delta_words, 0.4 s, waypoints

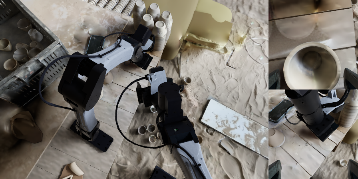R 57 585 234, -27 52 81, 95 0 31, 83. L 25 740 412, 17 94 30, 85 1 -53, 82. Camera 785, 0 94 33, 100 0 0

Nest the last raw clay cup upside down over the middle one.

R right 0 tipaway 0 open 1 L right 4 down 16 away 6 tipaway 1 tipright 1 close 3
